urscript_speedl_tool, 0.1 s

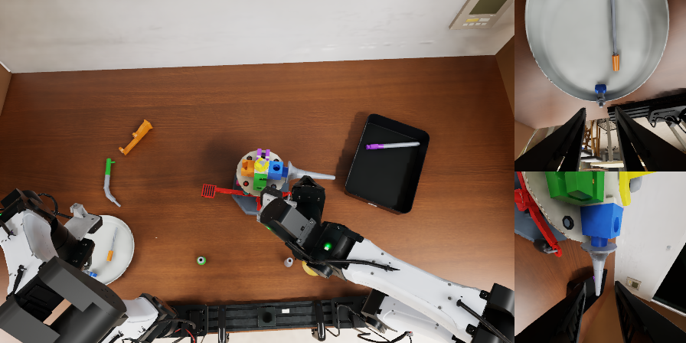R 112 723 248, 10 55 83, 4 -83 55, 39. L -418 813 89, -6 97 -24, 97 0 -24, 40. Camera 903, 0 93 37, 100 0 0

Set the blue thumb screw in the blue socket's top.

speedl(in_tool([0.000, 0.000, 0.000, 0.00, 0.00, 0.00]), a=5) # right
rq_move(147) # right
speedl(in_tool([-0.001, 0.000, -0.003, 0.00, 0.00, 0.00]), a=5) # left
rq_move(149) # left
